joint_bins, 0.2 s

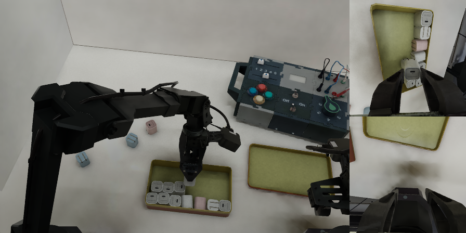R joints -2 -41 71 -1 59 -1, 105 -297 143, 0 0 -100, 1 -100 0, 52. L joints -45 27 12 -15 69 57, 220 9 88, -39 5 -92, -92 8 39, 29. Camera -110 44 820, 57 0 -82, 0 -100 0

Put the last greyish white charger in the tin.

128 128 128 128 128 128 198 126 130 126 126 130 128 56
